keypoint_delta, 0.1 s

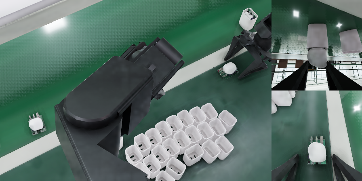R 278 899 542, -62 71 -35, -48 1 88, 64. L -44 831 509, -53 71 46, -65 1 -76, 33. Camera 915, 0 89 46, 100 0 0

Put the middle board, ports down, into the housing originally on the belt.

R500500500498500504502500496 L498506501507501507492501490
